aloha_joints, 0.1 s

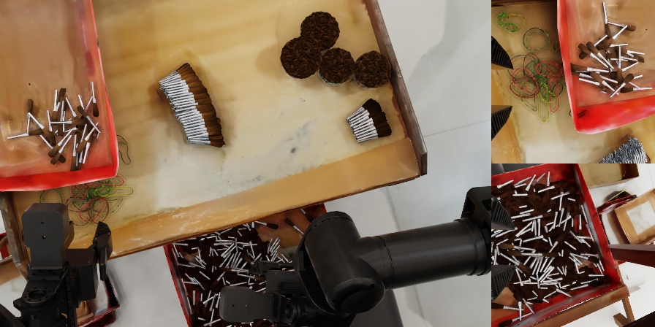R joints -42 -21 79 -114 -86 74 -47, 206 71 -86, 10 33 -94, 95 -31 0, 38. L joints -78 88 -84 -130 121 49 43, 374 299 86, 40 -11 -91, -26 -97 0, 38. Camera 371 64 1062, 4 -2 -100, -26 -97 1
[-1.362, 1.542, -1.462, -2.265, 2.105, 0.850, 0.746, 0.41, -0.726, -0.362, 1.381, -1.995, -1.494, 1.296, -0.817, 0.40]

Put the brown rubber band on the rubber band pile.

[-1.386, 1.594, -1.438, -2.329, 2.175, 0.870, 0.790, 0.48, -0.781, -0.408, 1.397, -2.062, -1.654, 1.274, -0.929, 0.48]
